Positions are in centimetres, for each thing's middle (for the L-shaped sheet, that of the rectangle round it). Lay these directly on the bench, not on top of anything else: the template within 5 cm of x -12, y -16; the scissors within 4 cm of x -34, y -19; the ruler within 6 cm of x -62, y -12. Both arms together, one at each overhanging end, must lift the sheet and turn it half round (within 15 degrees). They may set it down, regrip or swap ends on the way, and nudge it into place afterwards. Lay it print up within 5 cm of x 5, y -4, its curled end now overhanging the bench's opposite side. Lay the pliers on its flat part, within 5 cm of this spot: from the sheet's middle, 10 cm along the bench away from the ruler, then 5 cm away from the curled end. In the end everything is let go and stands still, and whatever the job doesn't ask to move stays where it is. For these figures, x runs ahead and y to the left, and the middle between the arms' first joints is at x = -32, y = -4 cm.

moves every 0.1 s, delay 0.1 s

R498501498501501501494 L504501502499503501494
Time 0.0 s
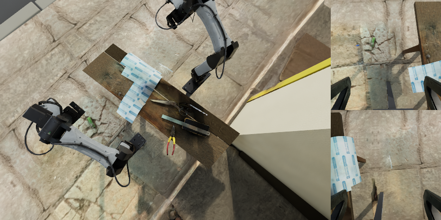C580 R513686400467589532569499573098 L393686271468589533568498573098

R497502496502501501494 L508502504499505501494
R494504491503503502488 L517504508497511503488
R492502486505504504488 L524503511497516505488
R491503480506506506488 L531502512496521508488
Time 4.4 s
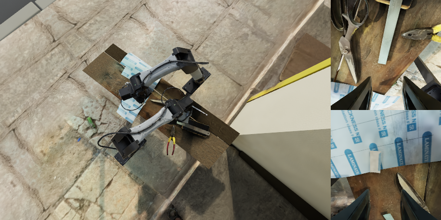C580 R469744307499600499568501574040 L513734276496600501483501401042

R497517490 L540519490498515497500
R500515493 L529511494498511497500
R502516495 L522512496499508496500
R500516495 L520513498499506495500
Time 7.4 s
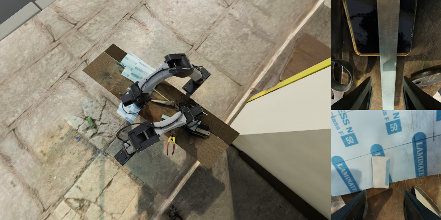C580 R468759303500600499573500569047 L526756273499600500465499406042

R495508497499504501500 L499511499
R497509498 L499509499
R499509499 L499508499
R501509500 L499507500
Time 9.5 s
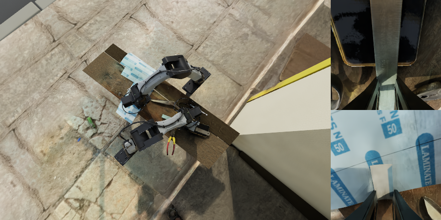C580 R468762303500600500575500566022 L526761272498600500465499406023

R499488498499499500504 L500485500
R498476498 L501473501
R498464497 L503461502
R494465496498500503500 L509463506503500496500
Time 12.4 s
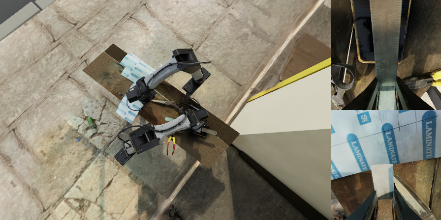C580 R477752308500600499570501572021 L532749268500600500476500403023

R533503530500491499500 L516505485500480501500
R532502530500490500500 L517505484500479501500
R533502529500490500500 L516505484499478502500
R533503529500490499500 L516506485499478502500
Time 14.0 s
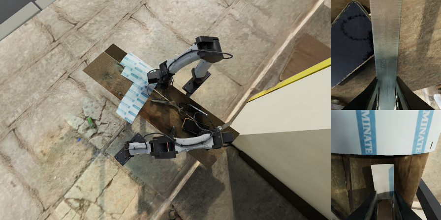C580 R501760332498600499551502586021 L563748243500600500558500418023

R507510503500500496500 L524509477500468501500
R503510505500500496500 L521511480500471502500
R499510507500500496500 L519513483500473502500
R495508508500500497500 L513521488500479502500
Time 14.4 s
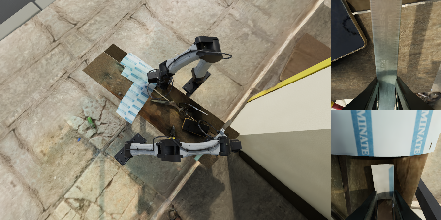C580 R501761333500600499551500586021 L571748236501600500577499436023

R490505508 L508527492500484502500
R485502508 L503531496500489502500
R481500507 L502532498500493502500
R481500507 L497534498500495503500
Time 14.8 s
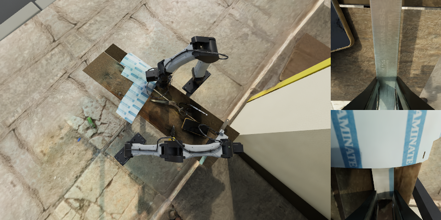C580 R499762336502600500551499586021 L575753235503600499584497446023

R483501507 L493537498500496505500
R487501505 L491532498500497506500
R490501502 L491524498500498505500
R492500501 L492520498500498505500
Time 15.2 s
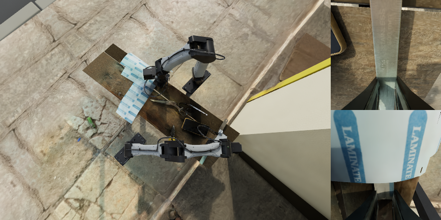C580 R497762337502600500551499586021 L575758235502600499585498447023

R493501501 L492518498500498505500
R493501501 L493516499500498504500
R494501501 L493516499501498504500
R495500500500500500531 L493515499501499504525
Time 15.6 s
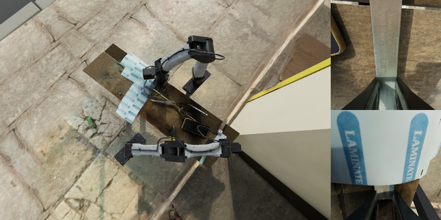C580 R496762337501600500551500586021 L574759234501600499585499447023

R497500499500500500531 L496511499501499503525
R499500499500500500517 L498506500501500501514
L500502501
L500500502
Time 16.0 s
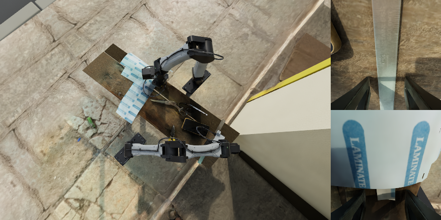C580 R495762337501600500551500586051 L573762234498600499585501448047

L500499502
R503495498 L500493502
R506490496 L500487502
R508485495 L500480501
R507479494 L502473501
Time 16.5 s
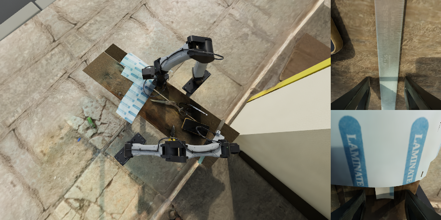C580 R497761337504600500550498586051 L571762234496600499585503448047

R504471493499501503500 L499465501500500496500
R503467494499501504500 L493459501500500496500
R504461487499499504508 L486450501500500495500
R507457480499497504508 L482441501500500494500
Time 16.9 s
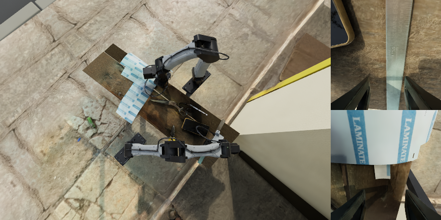C580 R500753336504600500549498587055 L568758234494600499585505448047

R508468469499493504500 L486446501500500494500
R509481462499490504500 L490457501500500495500
R514492460499489502500 L491469501500500496500
R516494460499490501500 L492478501
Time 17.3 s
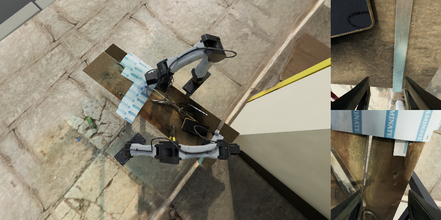C580 R503746324502600500536499593059 L564747234497600500585503448047

R516494460499490501500 L496479501
R515494463499491501500 L499478501500500496500
R510494475499495501500 L499478501500500496500
R509500480500497500500 L499478501500500496500
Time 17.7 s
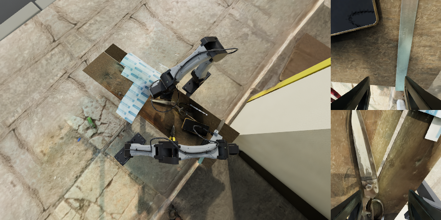C580 R507745312500600500523500597059 L563748234495600499585504448047

R509505482500497499500 L500478501500500496500
R509507482500496499500 L501480501500500496500
R507506484500497500500 L501487501500500497500
R506504489 L502494500
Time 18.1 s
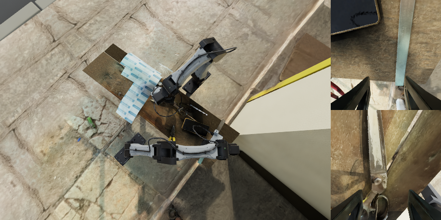C580 R509747307501600500517500599059 L563742234498600500585501448047

R504507494 L501498500
R503509497
R504511499
R507512501
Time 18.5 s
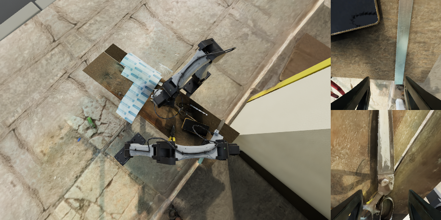C580 R508748304499600499516502599059 L563742234499600500585501448047

R509514503502500497500
R510515504502500497500
R509512504502500497500
R510509504502500497500
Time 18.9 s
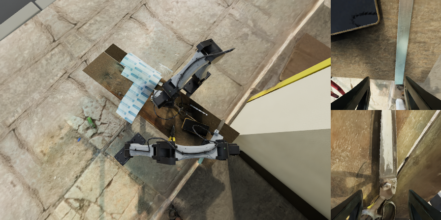C580 R509750304499600499516501599059 L563742234499600500585501448047

R509507504
R509506504
R509506504
R509506504
R507505502
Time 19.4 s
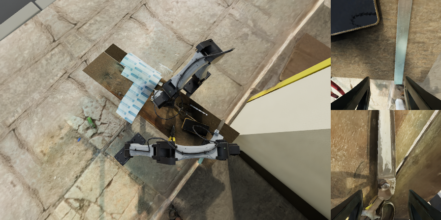C580 R510751305501600500516500599059 L563742234499600500585501448047

R504503501
hold
hold
hold
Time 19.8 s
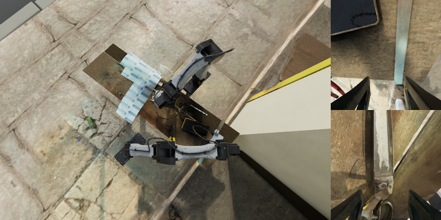C580 R511752305501600501516499599059 L563742234499600500585501448047

hold
R502505498
R503510497500501500500
R505514497500502500500
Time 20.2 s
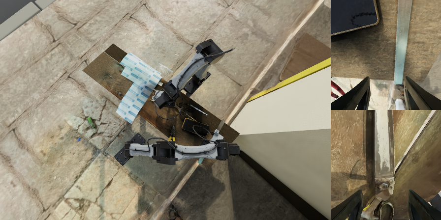C580 R511754304500600500516500599059 L563742234499600500585501448047

R505516498
R504515500
R503513501
R502511501
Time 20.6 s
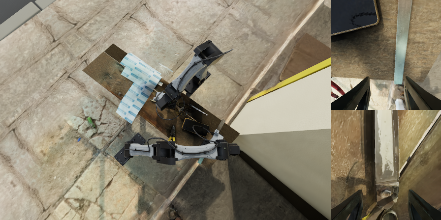C580 R512759304500600500518500598059 L563742234499600500585501448047

R501509500
R501508501
R501508501
R501505501
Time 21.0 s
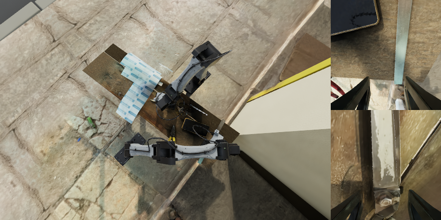C580 R512761304500600500518500598059 L563742234499600500585501448047

R501503501
hold
hold
R500501500500501499491
R500501500500501499491
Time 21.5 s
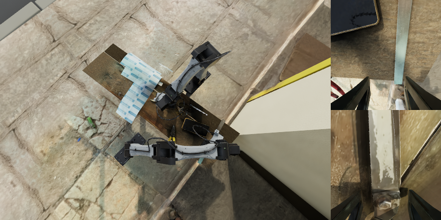C580 R512762304501600500518500598053 L563742234499600500585501448047

R500501500500500499482
R500500500500500500482
R499499500500500500482
R499499500500500500482
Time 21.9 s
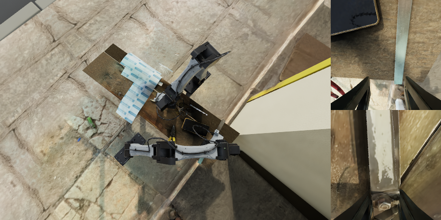C580 R512762304501600500518499598031 L563742234499600500585501448047

R499499499500500500482
R499499499500500500491
R499499500500500500491
R499494499500500500491
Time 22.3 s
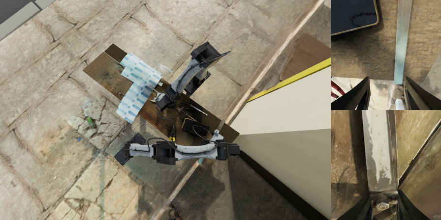C580 R512762304501600500518499598031 L563742234499600500585501448047

R499489499
R498479498
R496470497
R492473493496500504490
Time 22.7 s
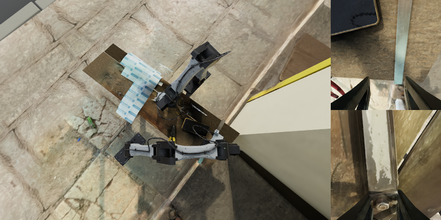C580 R515760306507600505518494598031 L563742234499600500585501448047

R488477489494500507490
R489482490494500506490
R490484491495500505490
R491485491495500505490
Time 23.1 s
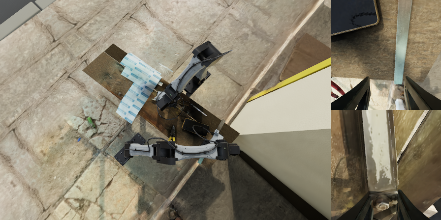C580 R514758306505600504518495598031 L563742234499600500585501448047

R491485491496500505490
R492487493496500504490
R495492496498500503490
R499497499
